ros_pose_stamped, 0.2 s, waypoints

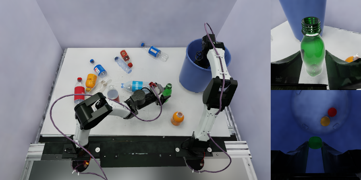R 435 -361 144, 26 -14 -95, -71 -70 -10, 29. L 282 -164 160, 46 -89 7, -89 -46 -5, 48. Camera -174 15 951, 51 0 -86, -1 -100 0
right_pose: {position: {x: 0.4346, y: -0.3607, z: 0.1442}, orientation: {x: 0.908, y: -0.390, z: 0.150, w: 0.012}}
right_gripper: {position: 0.0294}
left_pose: {position: {x: 0.2815, y: -0.1636, z: 0.1600}, orientation: {x: 0.574, y: -0.369, z: 0.634, w: 0.364}}
left_gripper: {position: 0.0478}

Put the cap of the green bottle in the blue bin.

right_pose: {position: {x: 0.4387, y: -0.3622, z: 0.0850}, orientation: {x: 0.886, y: -0.449, z: 0.113, w: 0.022}}
right_gripper: {position: 0.0000}
left_pose: {position: {x: 0.2717, y: -0.1640, z: 0.1196}, orientation: {x: 0.575, y: -0.368, z: 0.618, w: 0.391}}
left_gripper: {position: 0.0055}
